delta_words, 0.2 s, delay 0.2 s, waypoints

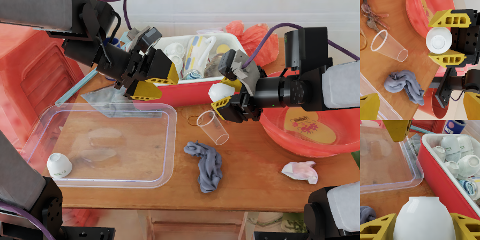R 76 364 452, -78 41 46, 35 -33 88, 43. L -39 333 447, 85 52 -2, 45 -77 -45, 75. Camera 499, -2 69 72, 100 2 0

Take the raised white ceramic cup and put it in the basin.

R right 70 near 10 tipnear 9 cw 2 tipright 8 close 10 L left 70 down 20 near 30 tipnear 5 ccw 6 tipleft 17 open 1
